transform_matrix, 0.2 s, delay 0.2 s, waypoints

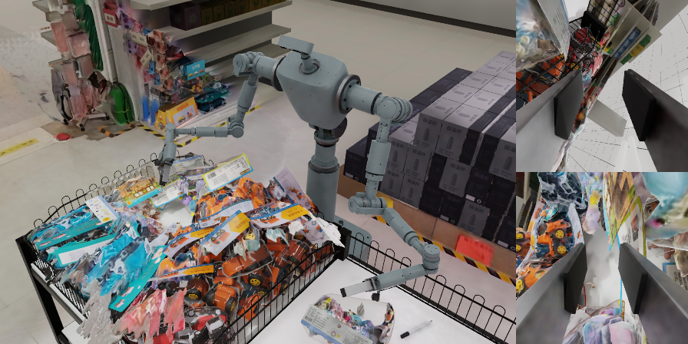R 526 -466 193, 66 58 -47, 3 -65 -76, 32. L 581 594 283, 84 -54 -10, 40 46 79, 40. Camera 1531 1061 1458, -61 -56 -56, -67 74 0
right matrix: 0.749 0.030 0.662 0.526 -0.486 -0.654 0.580 -0.466 0.450 -0.756 -0.475 0.193; gripper: 0.032
left matrix: 0.379 0.397 0.836 0.581 0.705 0.462 -0.538 0.594 -0.600 0.793 -0.105 0.283; gripper: 0.040

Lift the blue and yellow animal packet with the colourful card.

right matrix: 0.749 0.025 0.662 0.559 -0.487 -0.657 0.575 -0.466 0.450 -0.753 -0.480 0.187; gripper: 0.033
left matrix: 0.380 0.394 0.837 0.581 0.703 0.464 -0.538 0.594 -0.601 0.793 -0.101 0.283
